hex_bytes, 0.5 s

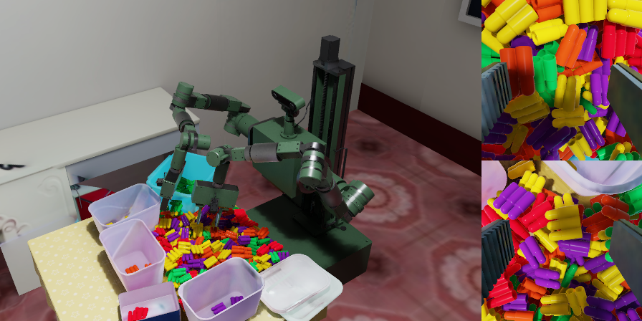R -275 1139 1394, -29 96 0, 15 4 99, 63. L -120 1170 1325, -25 96 -14, -96 -27 -12, 62. Base. Camera 1306, 0 56 83, 100 0 0

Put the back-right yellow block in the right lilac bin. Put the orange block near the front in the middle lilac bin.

7157F385A7C887B67B46B7957087EE821813718472800800800
